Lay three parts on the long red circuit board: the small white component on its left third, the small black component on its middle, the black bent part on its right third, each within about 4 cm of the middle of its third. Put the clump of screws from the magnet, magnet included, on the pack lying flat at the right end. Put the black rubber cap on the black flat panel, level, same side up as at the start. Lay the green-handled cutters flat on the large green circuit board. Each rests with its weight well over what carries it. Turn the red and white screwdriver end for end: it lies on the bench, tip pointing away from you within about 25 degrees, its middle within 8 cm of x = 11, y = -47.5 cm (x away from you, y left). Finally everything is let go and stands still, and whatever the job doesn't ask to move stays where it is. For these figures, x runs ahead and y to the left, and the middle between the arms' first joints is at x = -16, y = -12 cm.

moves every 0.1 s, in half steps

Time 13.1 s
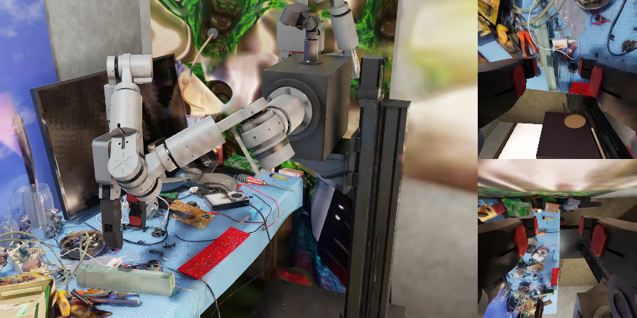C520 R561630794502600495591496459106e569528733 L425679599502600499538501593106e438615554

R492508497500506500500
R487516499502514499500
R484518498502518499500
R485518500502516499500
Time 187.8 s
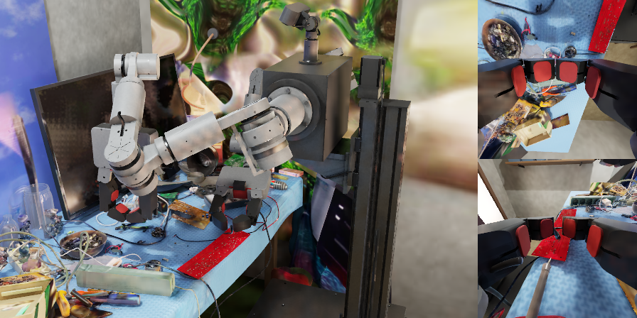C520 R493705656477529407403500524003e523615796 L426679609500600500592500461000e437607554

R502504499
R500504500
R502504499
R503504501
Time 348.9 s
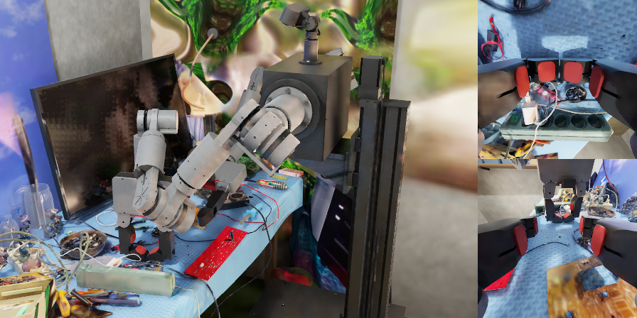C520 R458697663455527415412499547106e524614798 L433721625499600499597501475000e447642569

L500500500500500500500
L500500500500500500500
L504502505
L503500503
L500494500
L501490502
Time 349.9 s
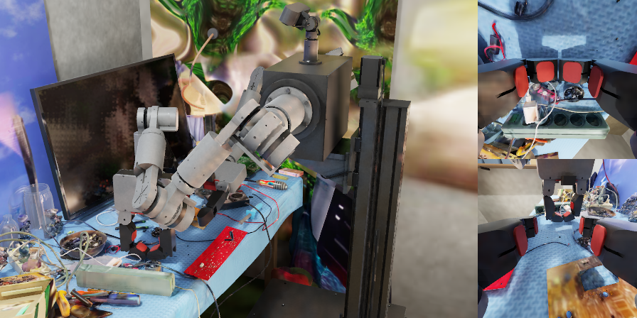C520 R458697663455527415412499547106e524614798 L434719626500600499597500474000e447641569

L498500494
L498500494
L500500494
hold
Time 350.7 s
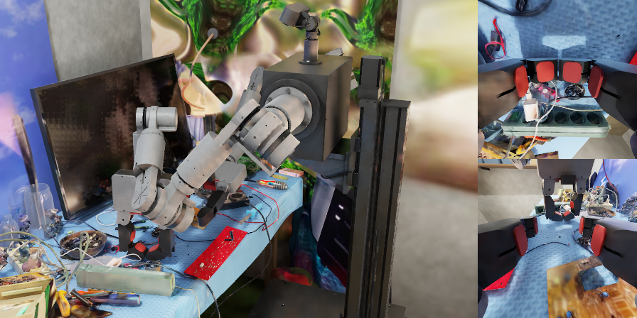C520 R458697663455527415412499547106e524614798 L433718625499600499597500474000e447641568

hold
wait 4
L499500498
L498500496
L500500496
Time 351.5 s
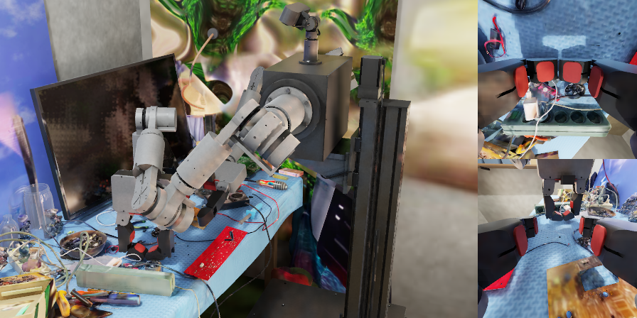C520 R458697663455527415412499547106e524614798 L433718624499600499597500474000e447641567

L500500496
L498500496
hold
hold
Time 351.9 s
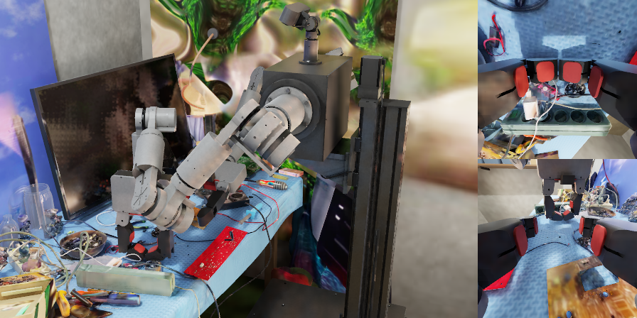C520 R458697663455527415412499547106e524614798 L433718624499600499597500474000e447641567

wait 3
L499500498
L498502496
L498504496
L499504498
L500504500
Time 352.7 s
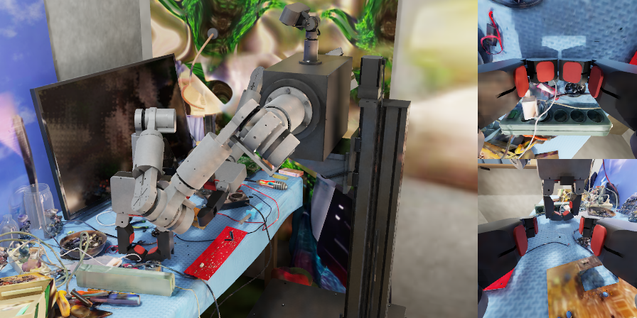C520 R458697663455527415412499547106e524614798 L433719623500600499597500474000e447641566

hold
hold
hold
hold
hold
L500502500
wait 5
L500502500
hold
hold
hold
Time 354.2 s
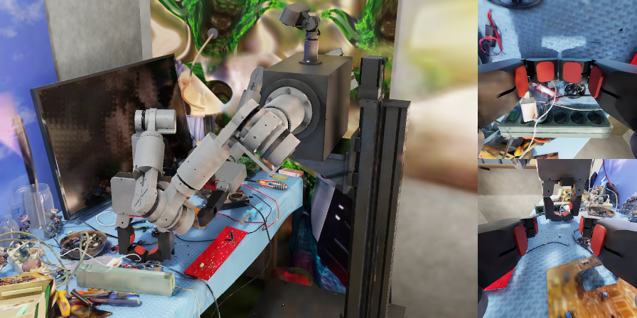C520 R458697663455527415412499547106e524614798 L433720623500600500597500474000e447642566

hold
hold
L500502500
hold
hold
hold
hold
L500502500
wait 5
L500502500
hold
hold
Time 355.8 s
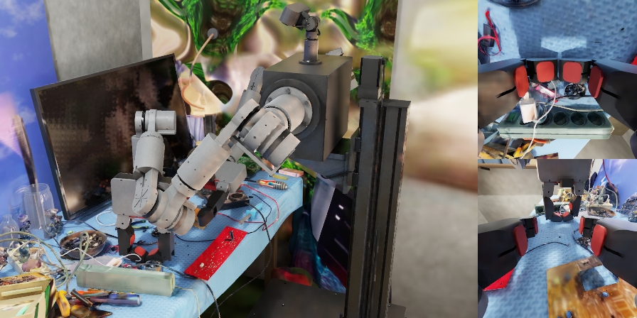C520 R458697663455527415412499547106e524614798 L434720623500600499597500474000e448642566

hold
hold
hold
L500502500
L500502500
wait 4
L502496504
L503490507
L502486506
L502484506
L502480504
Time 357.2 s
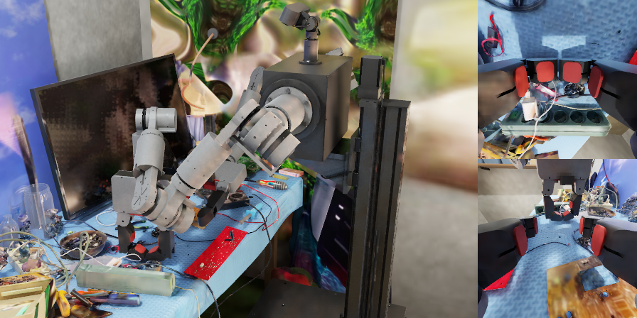C520 R458697663455527415412499547106e524614798 L434719624500600499597500474000e447641567

L501476502
L500472500
L501472502e484472498
L499470503e481468497
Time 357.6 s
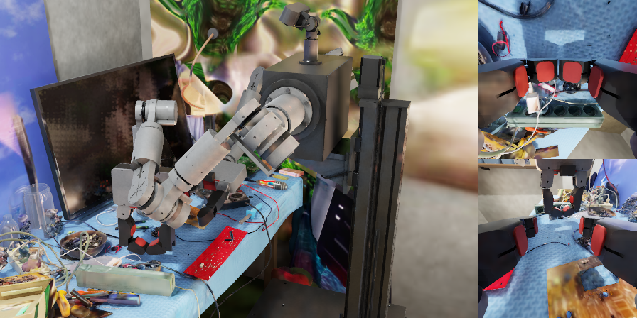C520 R458697663455527415412499547106e524614798 L434713624500600499597500474000e445637568

L498474501
L498476496
L497474493
L496472491e486468486
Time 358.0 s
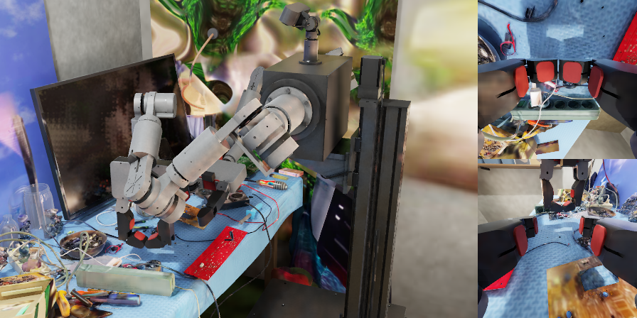C520 R458697663455527415412499547106e524614798 L434708624500600499597500474000e443634568

L496472491e484464483
L496472491
L497472493
L497476493
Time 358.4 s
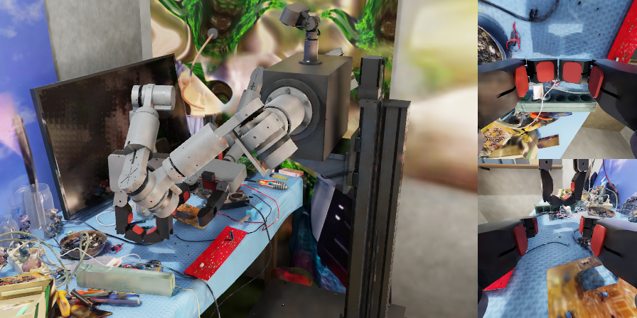C520 R458697663455527415412499547106e524614798 L433702622500600499597500474000e440628566

L494482485e490470476
L494484479e491468467
L491484478502502499500
L491484478
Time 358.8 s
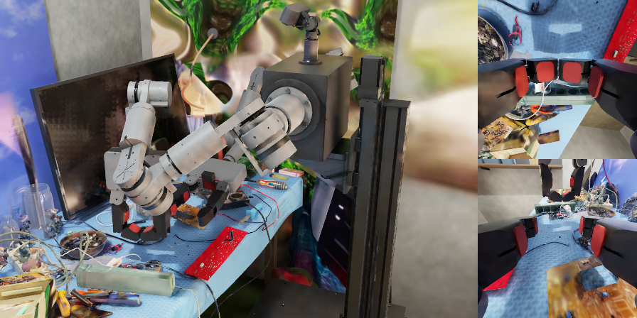C520 R458697663455527415412499547106e524614798 L432699618500600499596500474000e439623561

L490484476
L493484477
L493484477e497474471
L493488483e496474474
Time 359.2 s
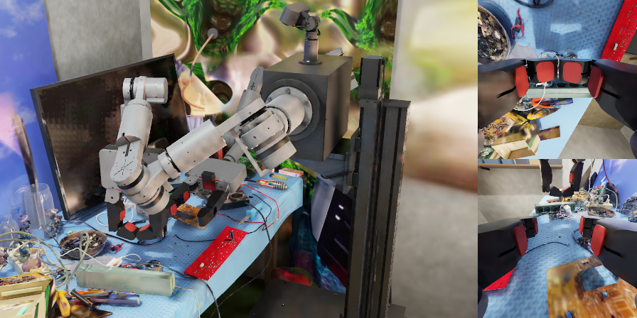C520 R458697663455527415412499547106e524614798 L430695613500600500596500474000e439620556

L498496494
hold
hold
hold
R508498503504496498500 L492490501
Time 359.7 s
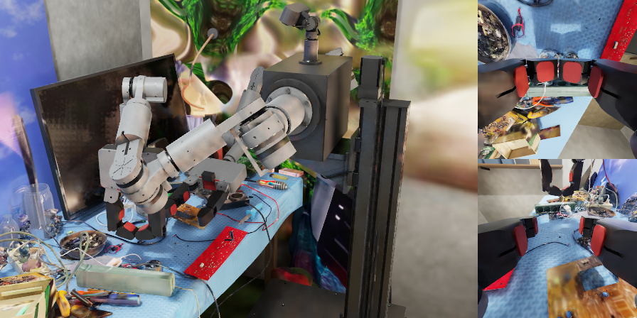C520 R459697663455528415411499546106e524613798 L429695612500600500596500473000e438618555

R514494507506492498500 L484482502500502500500
R513492512506492498500 L479478502
R515492511506492498500 L479478502500502500500
R515492511506492500500 L479478502
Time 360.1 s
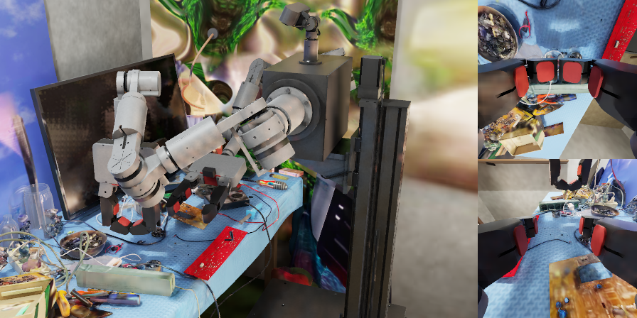C520 R461695666461532414409499541106e523605798 L425690613500600500596500472000e437615556

R515492511506492500500 L480478504500504500500
R515492511506492498500 L479478502
R512494508504492498500 L484482502
R512494508504492500500 L484484502
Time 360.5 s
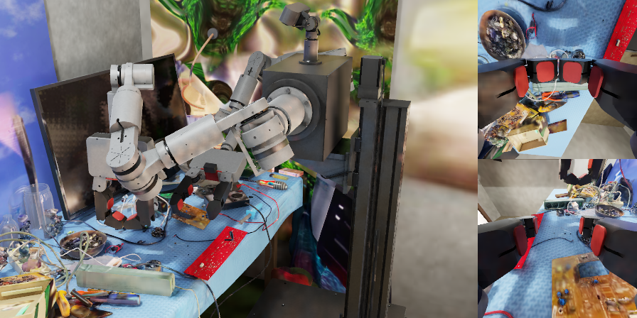C520 R465694668466535413407499536106e522598797 L421686613500600500596500471000e436612558

R515494509506492498500 L481482501500502500500
R515492511506492498500 L479480502
R517492510506492500500 L479480502500504500500
R515494511506492500500 L477480503
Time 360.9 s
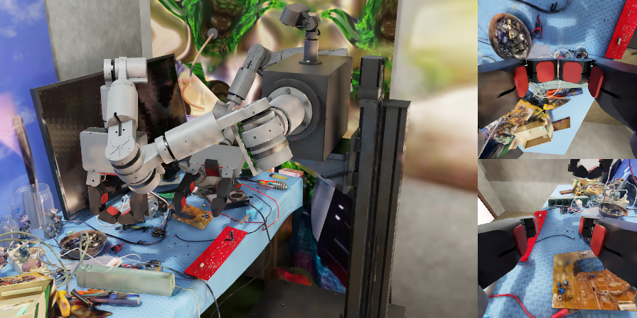C520 R468692670471540413405498530106e521591795 L417683613500600500595500469000e436608560

R515494511506492498500 L477480503
R517492510506492498500 L477480503e497494519
R512494508504494500500 L484482502500502500500e499498518
R512494508504494500500 L482486503
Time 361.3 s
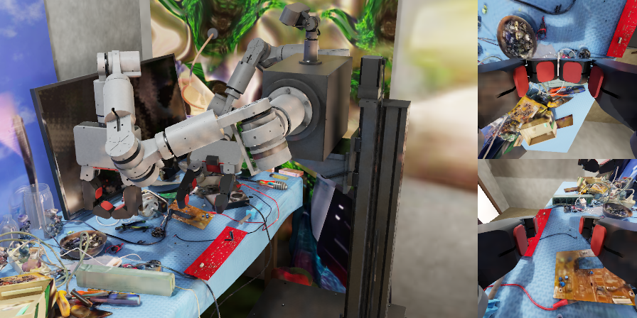C520 R470691672476543413403498526106e521585793 L414679614501600500595499468000e435606563

R513494512506492498500 L477486503500502500500
R514494514506492498500 L474484504
R515494511506492498500 L476484504501504502500
R515494511506492498500e498470479 L476486504
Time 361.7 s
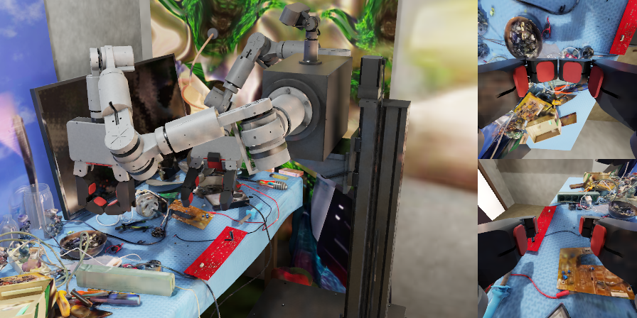C520 R474690674482547413402499520106e521580790 L409676614501600500594499466000e435603565

R515496511506492500500 L476486504e498494522
R515494511506492500500 L474484504500502500500e500494526
R511494511504494498500 L479488502
R511496511504492498500 L479490502
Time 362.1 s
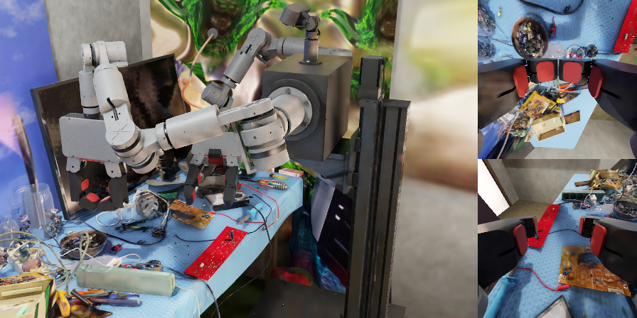C520 R477689676487550414401499514106e521575787 L404674615501600500594499465000e435601569

R512496513506492500500 L476490504500502500500
R512496513507492501500 L472488505
R511496511505492502500 L474488504500502500500
R513496510504492500500 L474488504e502492527
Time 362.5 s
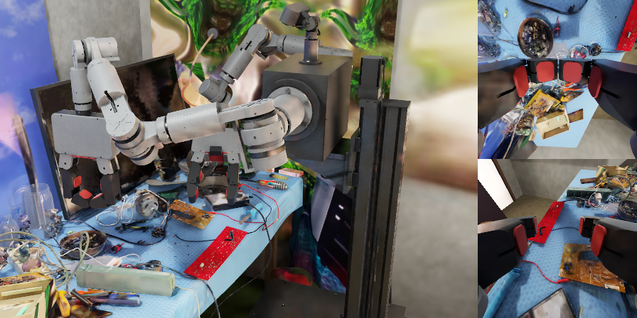C520 R479688679492553416400498508106e521571784 L398671616501600500593499463000e435597572

R512496513504492500500 L474488504500502500500e501494530
R512496513507492501500e499480472 L474490504500504500500
R510496509504492500500e499480470 L477490503
R512494513505490502500 L490496502
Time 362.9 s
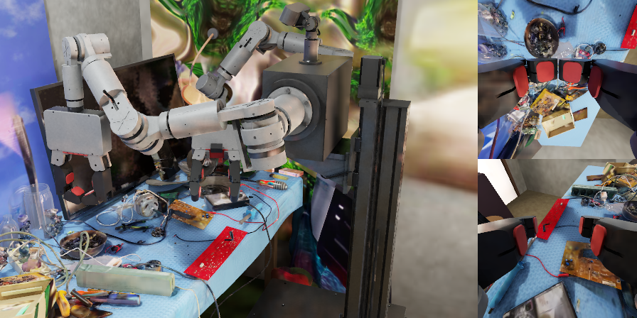C520 R481687681497557418400497502106e521568780 L393670616500600500592500462000e435597579

R516494517509488501500
R519494520509486501500
R517494521510486503500
R516496519509488501500e501482465
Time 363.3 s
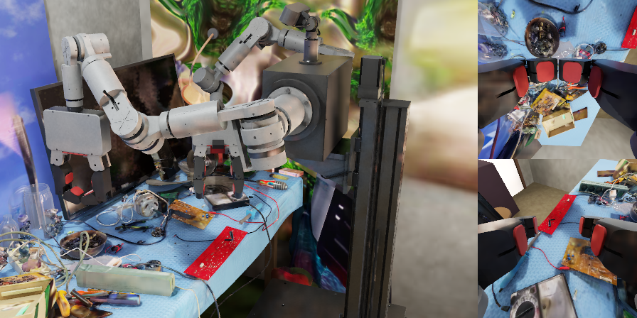C520 R485686685503561421400497494106e522564777 L393670616500600500592500462000e435597580

R514496518507488501500e499484461
R516494519507488501500
R519494520509488501500
R518494523510486503500
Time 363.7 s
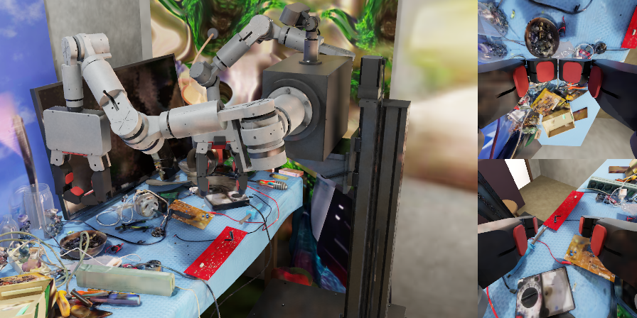C520 R489685689510566426401496484106e522561769 L393670616500600500592500462000e435597580

R514496518507488501500
R514496518509488501500e500490463
R517496521509488501500e502488456
R517494521509486501500
